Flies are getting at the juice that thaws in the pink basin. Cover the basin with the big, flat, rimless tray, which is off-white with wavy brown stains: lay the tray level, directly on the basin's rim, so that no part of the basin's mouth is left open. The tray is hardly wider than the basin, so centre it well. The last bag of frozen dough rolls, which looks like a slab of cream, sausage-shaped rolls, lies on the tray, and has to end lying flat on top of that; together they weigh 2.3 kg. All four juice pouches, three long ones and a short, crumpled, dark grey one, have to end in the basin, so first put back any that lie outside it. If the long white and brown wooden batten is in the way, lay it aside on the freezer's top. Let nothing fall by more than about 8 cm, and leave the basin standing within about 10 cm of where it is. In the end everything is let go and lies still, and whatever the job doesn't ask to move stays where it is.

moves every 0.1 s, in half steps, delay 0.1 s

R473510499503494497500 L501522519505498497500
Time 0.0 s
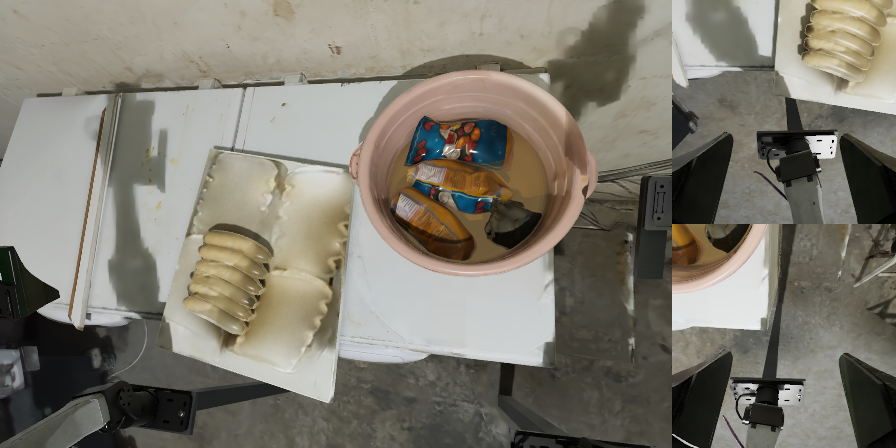C567 R563633284504588547600500492087 L342634282507589546599497490087

R446522499508488492500 L504544538508496494500
R422526497513484489500 L505554549512494493500
R420514496520484487500 L506542558519494491500
R427506500525488486500 L508530560524494490500
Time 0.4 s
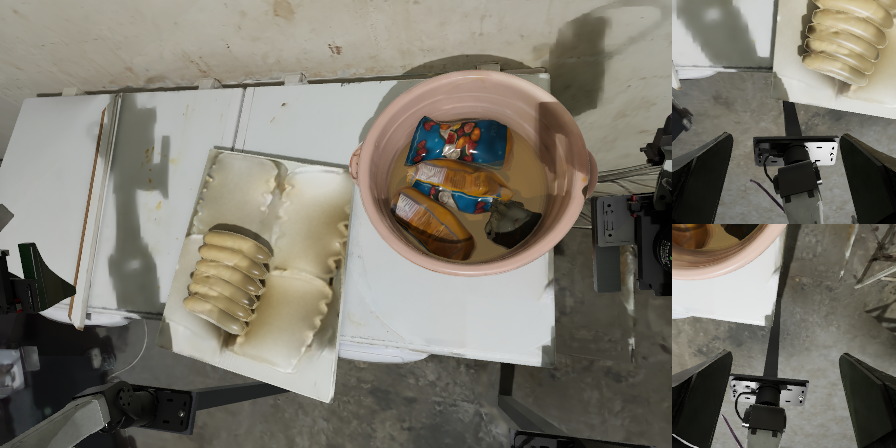C567 R555639283501590544600499501087 L342642284508590543600495492087

R457500506522498489500 L509512548523498492500
R457506506522498489500 L511512549522498489500
R449510504522496489500 L515518550520498487500
R430516497522490488500 L516528554519496485500
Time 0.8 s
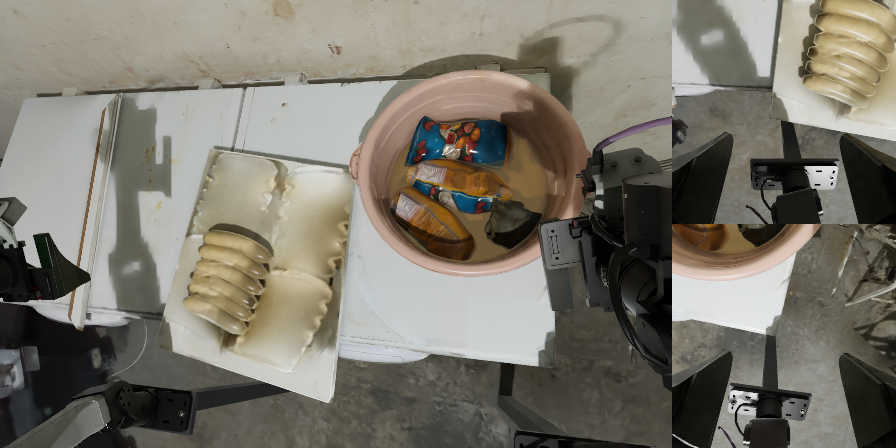C567 R544642282501586551599493510087 L341649290508587548600494495087

R454502500521496491500 L515516544518498488500
R458500501523500492500 L514514547518498486500
R452504499525498493500 L513518551519498485500
R432514491523492492500 L513530556518496482500
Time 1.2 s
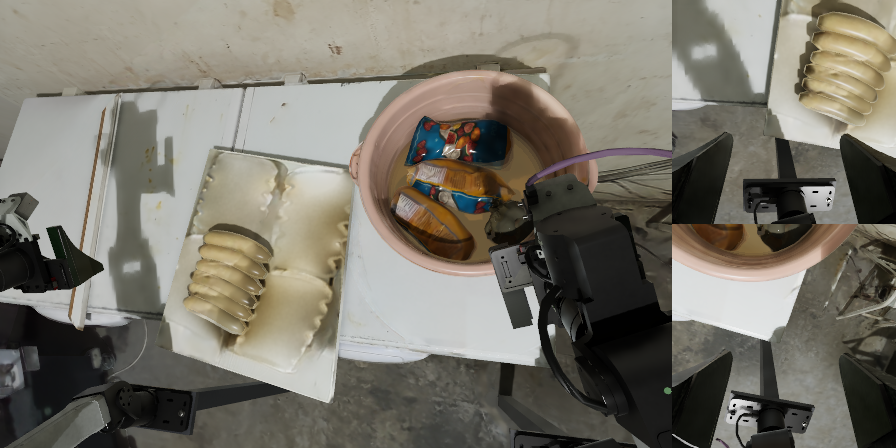C567 R534647280500583555597487519087 L342655296510585552600491497087

R455504496520498495500 L514518546515498483500
R457502498522500496500 L511518551514498481500
R452506495524498494500 L509522557514496479500
R434514483525490493500 L510534561511494476500
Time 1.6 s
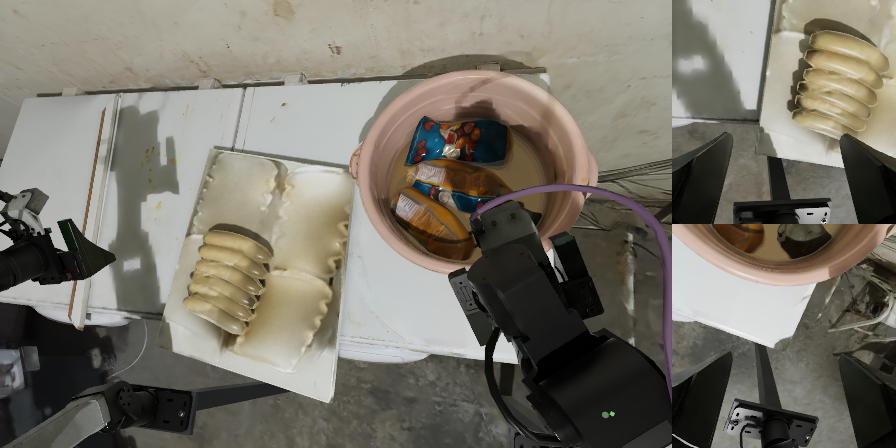C567 R523651277499580559595482526087 L343660301513582556599486498087

R457506492521498498500 L509524548510496480500
R460504495523500498500 L508518552510496478500
R453506491525500499500 L508520554511496474500
R437514480526492497500 L508530560511496470500
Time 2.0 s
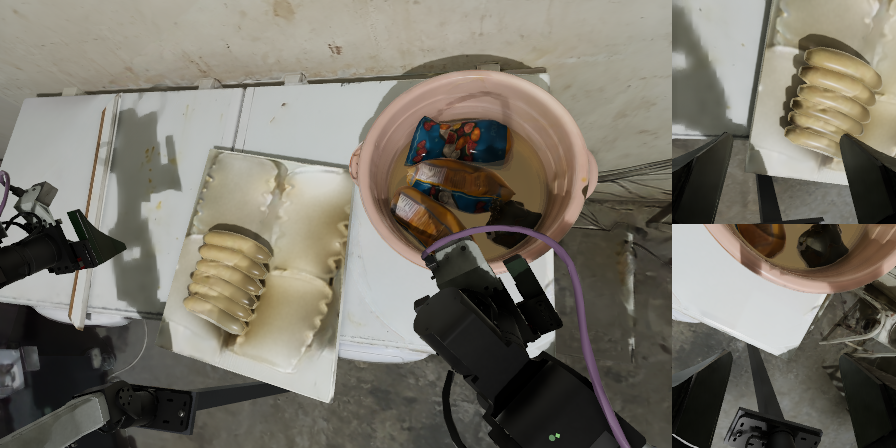C567 R512656273496576565590475535087 L343667308518580558597477501087

R457506490521498500500 L510524546507498475500
R458508492523500500500 L511518549508496471500
R451514490523498498500 L511516551509496467500
R434526477522492496500 L509526557506494462500
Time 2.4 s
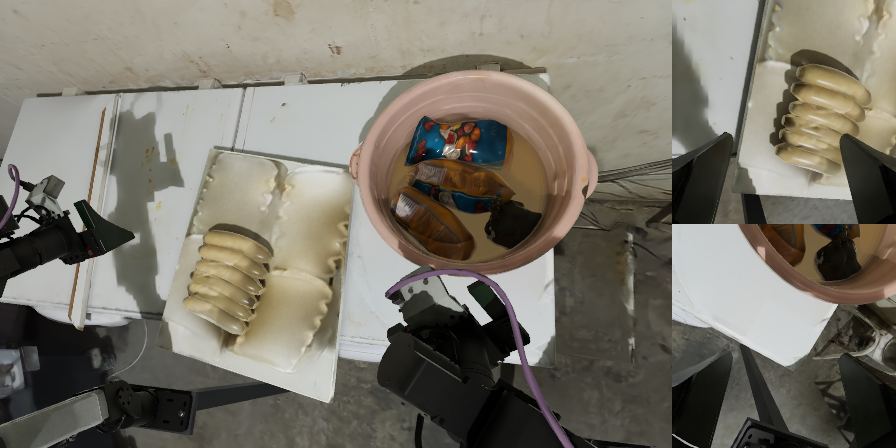C567 R503659269492571570586470541087 L343672314525577559594467504087

R453518489518498497500 L509520542505496468500
R457516490521500500500 L511514543507498467493
R452516486523498500500 L511512543508498465493
R439526474523492498500 L509522548505496460500
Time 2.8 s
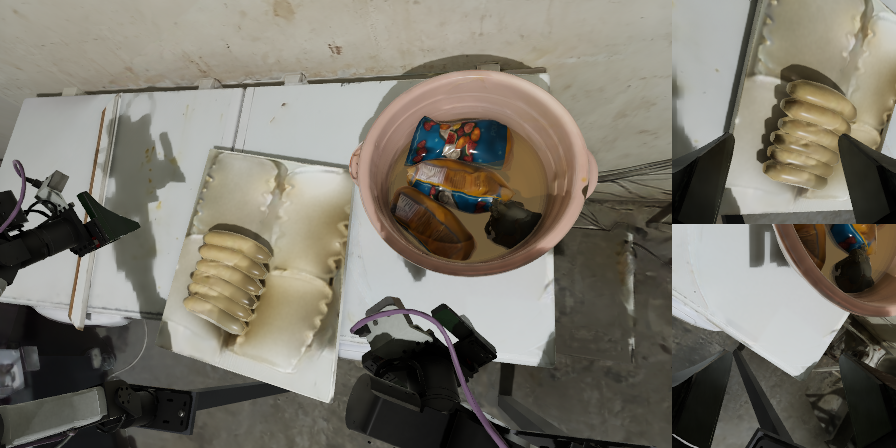C567 R494664264488568573582465546087 L343677320532573560589455508083

R454518485519498499500 L511516536505498468500
R456518486519498499500 L510514538505498466494
R453518483521496500500 L509512542508498465494
R440528471523492498500 L505522547505496460500
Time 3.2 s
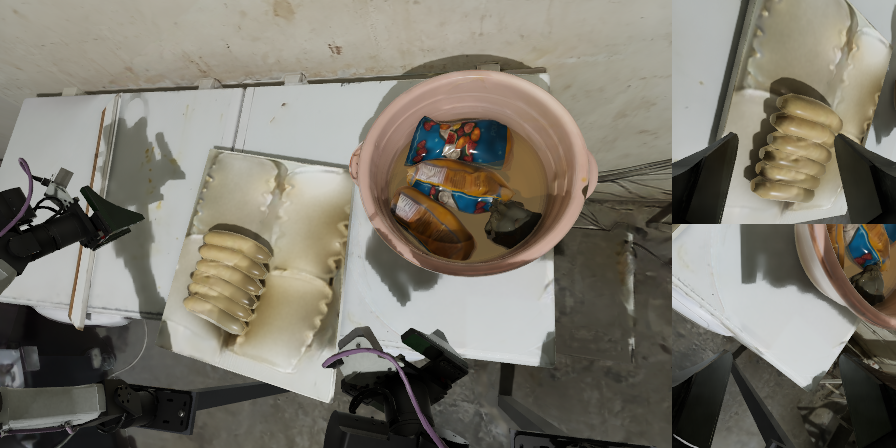C567 R485669259485564576577460549087 L343682325540569561582443511077

R457522482519496499500 L506514537505498468500
R457520484520496502495 L508510540507498467493
R454520481522496502495 L506510545510496463493
R442530469523492500500 L502520552509496459500
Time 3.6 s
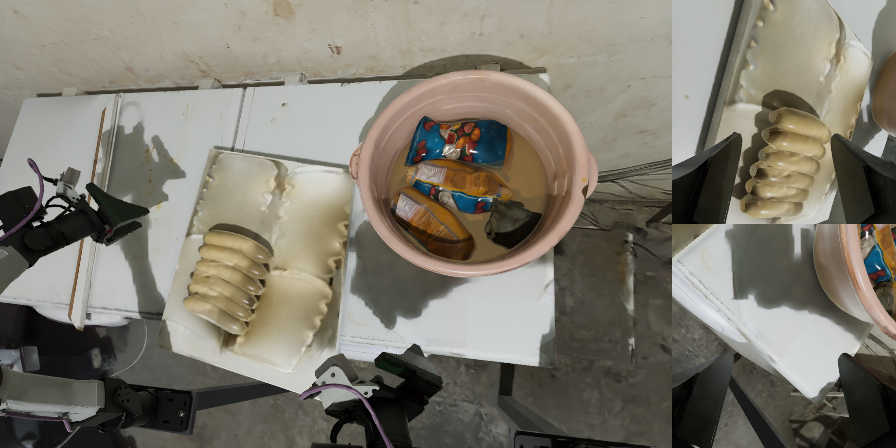C567 R476675254480559578572455553084 L343688330547563562573433514070

R458524478519496499500 L501514540507496467500
R459520482520496502500 L503510540509498467493
R452520478522494502500 L502508546512498466493
R440528469523490500500 L498522551509498461500
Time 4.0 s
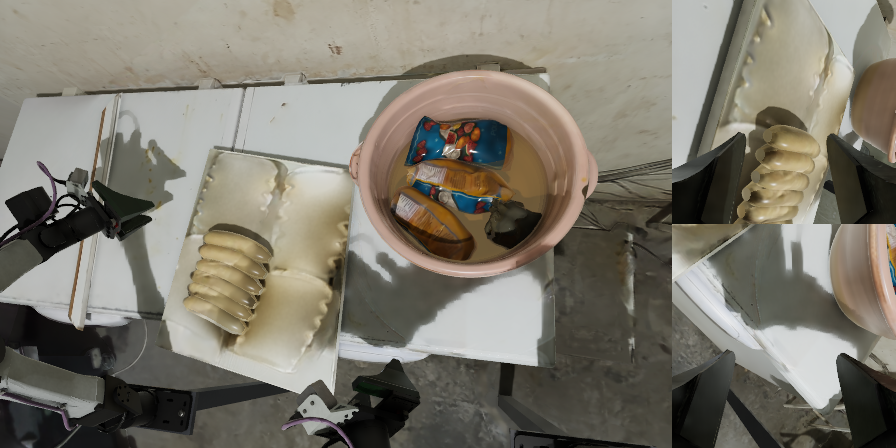C567 R469681248476555580567450555082 L343694336552556564562423517064

R455520477521492500500 L497514541507498469500
R452512480520492502495 L496506545511498470500
R444510478524492505495 L497502549514498471500
R432522468525488501500 L493516554514498466500
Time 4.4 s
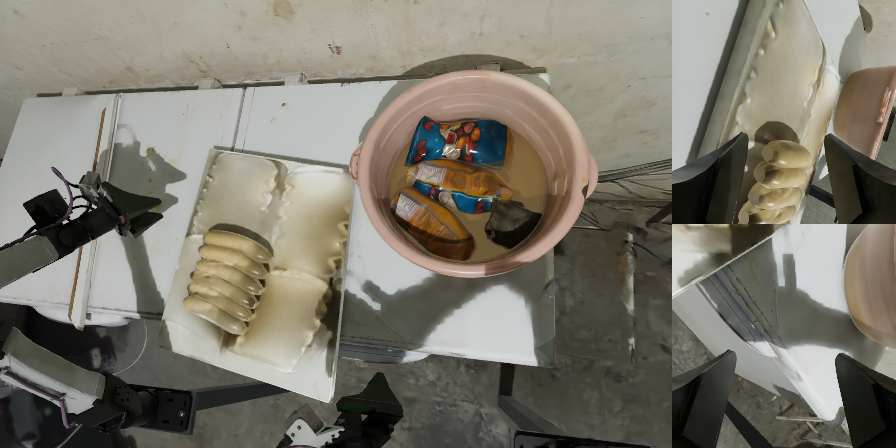C567 R463687244473552581562445556081 L343701339557551565551417521062

R447512475520490502500 L495512538510500472500
R444508476522490502500 L495512534510500472500
R440508477524490503500 L494512536513500470500
R428522467527488499500 L495526538512500466500
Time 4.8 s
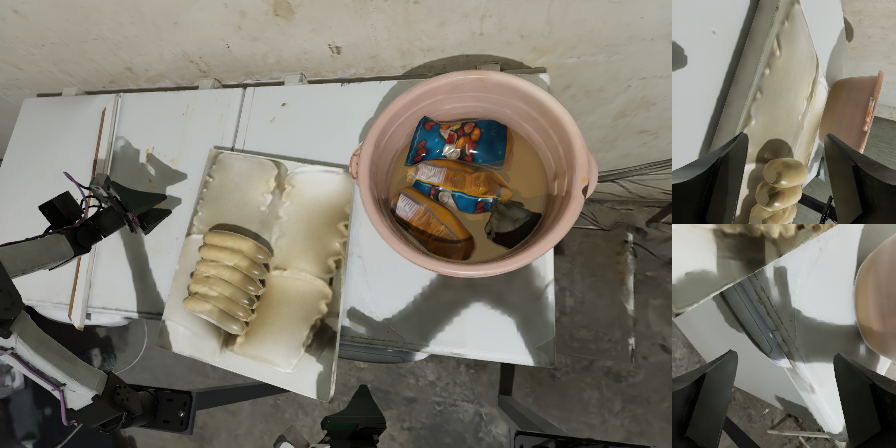C567 R454695238467547582556440557078 L342707345560542568539410521062

R447516475523490498500 L497518526510502472500
R448514477523490498494 L499512518509502476500
R444514478525490499494 L499504518512504479500
R432526470530488498500 L497516518511504476500
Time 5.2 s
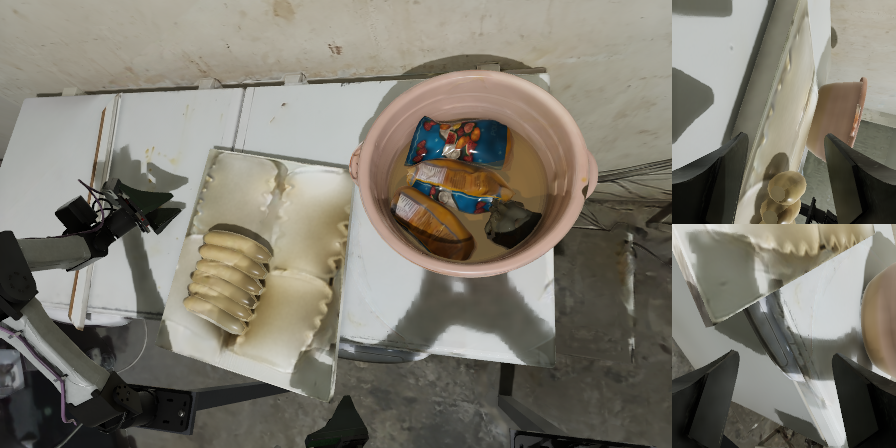C567 R447701234463543583550435556075 L343714348563536569528407523062

R449518475526490497500 L499516510508504479500
R450520478528490496500 L498502506506504485500
R443520482531488494500 L496484505508506492500
R435530480533488493500 L496482505510506494500
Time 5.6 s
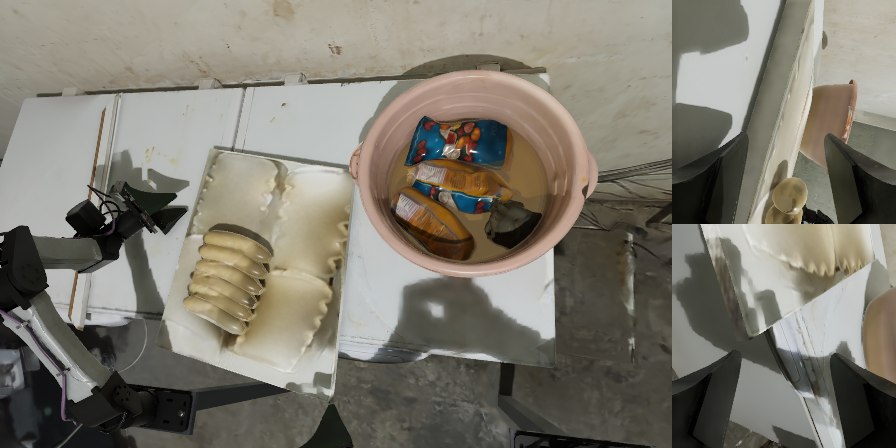C567 R438709229458536583543427553072 L343719349565530570520405523062

R438540483539486486500 L497484503508506494500
R439538487542486483500 L497486503507506496500
R454516493534492489500 L498492501505506495500
R458508501537494486500
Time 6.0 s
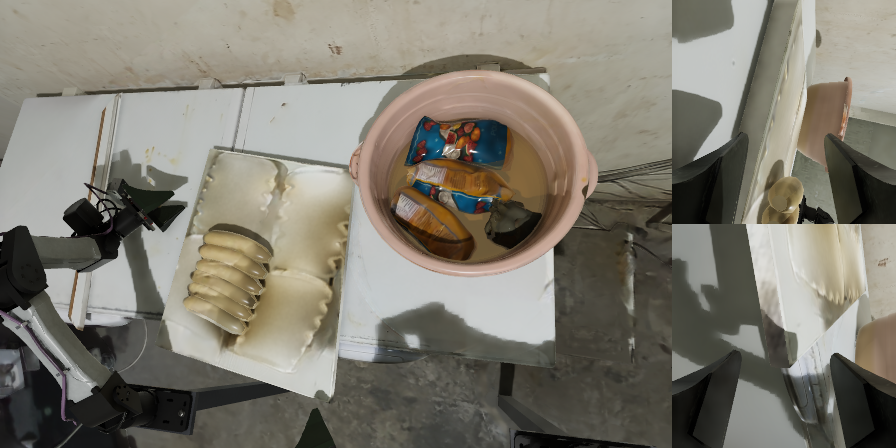C567 R429719227453528584530416545072 L342716350566527570519404519062

R461502506540496484500 L502504494
R470500504532498488500 L502506494
R482506512536502483500
R485500517536504483500
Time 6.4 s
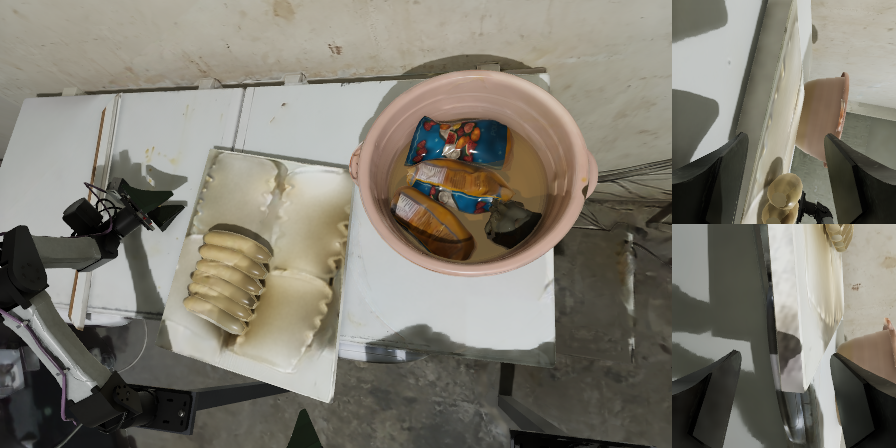C567 R424723227450520584521408535072 L342716350568525569518403518062

R483500516533504486500
R491500516532504484500
R495496519529506485500
R494494521527506487500
